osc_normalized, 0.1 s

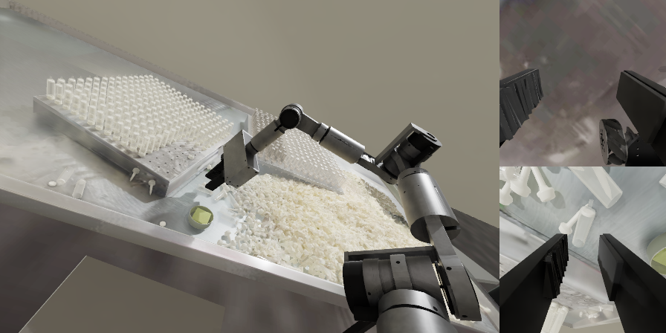R 719 -445 56, 31 21 -93, -86 47 -18, 30. L 447 445 -427, 31 0 -95, -3 -100 -1, 72. Base. Head -46 41. Camera 322 -22 478, 50 -71 -48, -59 -69 41

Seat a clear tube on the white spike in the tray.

[0.003, -0.024, -0.013, 0.110, 0.045, -0.139, 0.20, 0.000, 0.000, 0.000, 0.000, 0.000, 0.000, -1.00, 0.000, 0.000, 0.000, 0.000, 0.000]
